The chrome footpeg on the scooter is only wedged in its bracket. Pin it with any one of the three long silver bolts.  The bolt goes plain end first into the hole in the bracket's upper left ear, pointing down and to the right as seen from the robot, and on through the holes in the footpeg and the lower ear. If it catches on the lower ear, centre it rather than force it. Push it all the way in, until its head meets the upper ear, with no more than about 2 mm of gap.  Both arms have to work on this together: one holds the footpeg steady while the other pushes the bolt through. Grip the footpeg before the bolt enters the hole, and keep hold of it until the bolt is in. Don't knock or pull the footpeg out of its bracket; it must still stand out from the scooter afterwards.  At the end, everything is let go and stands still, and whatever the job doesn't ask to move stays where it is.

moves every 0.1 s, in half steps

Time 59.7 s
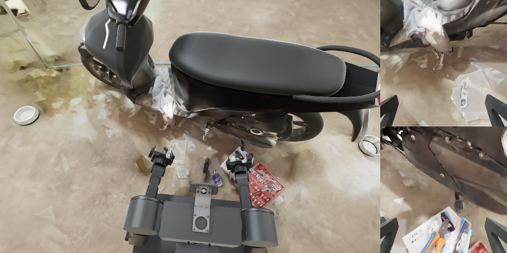C558 R581795384505538592596472507099e595789265 L468795394507537593593530481100e438789277

R494498504506494496460 L496508494499514508460
R487498509509490489460 L489518491497528514460
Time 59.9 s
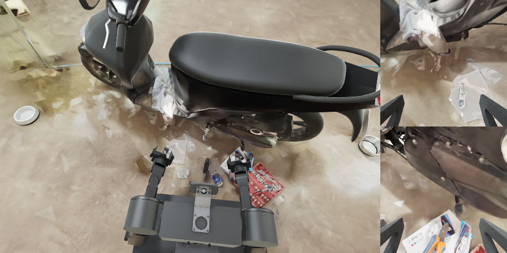C558 R580794385503534594595470508076e595789265 L469795393513536592591532475077e436788277

R487504509507488485460 L475524486498532520460
R485508511507486487471 L476532482496532522460
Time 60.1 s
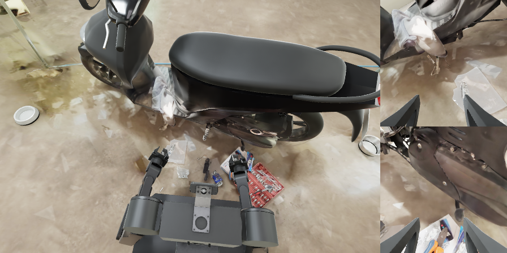C558 R578793386500531595593466511045e596789266 L467795393521536591585539465043e427785277

R487506513509486485487 L484542479494532521476
R487506513507486485500 L482542481496532520491
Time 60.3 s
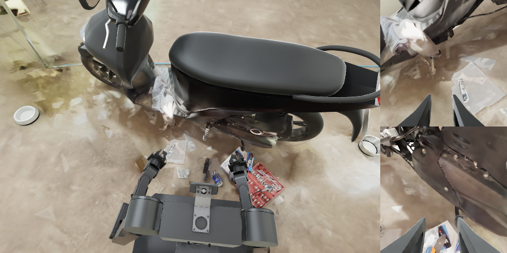C558 R576793387497527596591461514036e598788267 L467798391529538588577545455025e420781278

R487508513507486485500 L478542482496532522500
R487506513509488485500 L478542482494532523500
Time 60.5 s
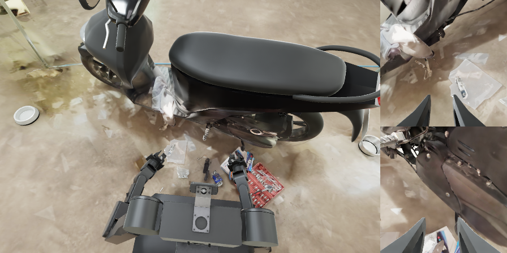C558 R575792389494523597588456517036e600788268 L466800389538540583568549446025e414777279

R487508513509488485500 L478540482496532524500
R485508513509488485500 L479538486498530524500
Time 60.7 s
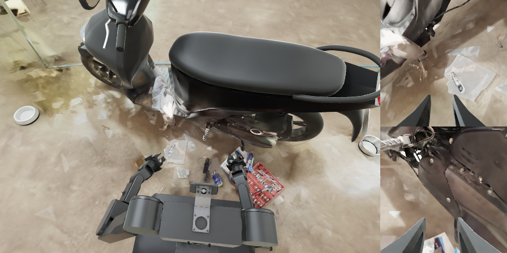C558 R573792390490519598585451518036e601787269 L465804386544544578557554438025e409773281

R487508513507488485500 L481534487500530524500
R487508513507488485500 L481530491500530524500
